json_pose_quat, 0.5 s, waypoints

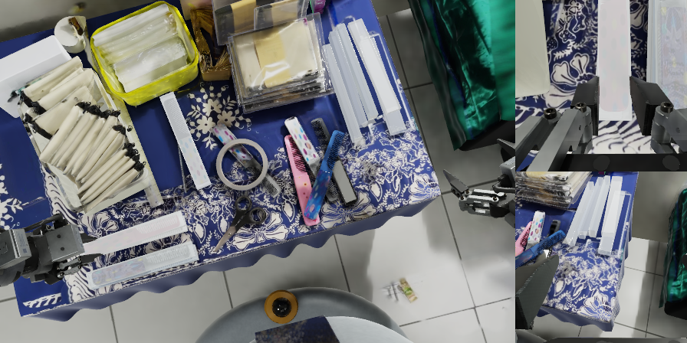R 290 -333 190, 76 23 -61, 27 -96 -2, 98. L 309 287 44, 5 -53 -85, -99 -10 1, 27. Camera 157 37 1153, 19 -5 -98, -24 -97 0
{"right": {"position": [0.290, -0.333, 0.190], "rotation": [0.070, -0.889, -0.117, -0.436], "gripper": 0.098}, "left": {"position": [0.309, 0.287, 0.044], "rotation": [0.190, 0.714, -0.642, 0.203], "gripper": 0.027}}

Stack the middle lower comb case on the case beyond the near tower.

{"left": {"position": [0.312, 0.289, 0.032], "rotation": [0.192, 0.696, -0.662, 0.201], "gripper": 0.000}}
